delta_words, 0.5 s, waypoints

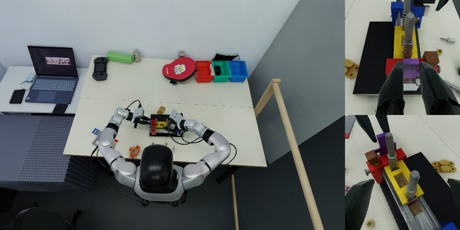R -2 979 488, -75 53 41, 48 0 88, 81. L -112 995 495, 87 49 -1, -2 0 -100, 16. Camera 1126, 2 88 48, 100 -2 0

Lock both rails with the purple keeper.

R right 0 tipaway 0 open 1 L right 1 down 5 tipaway 0 close 16
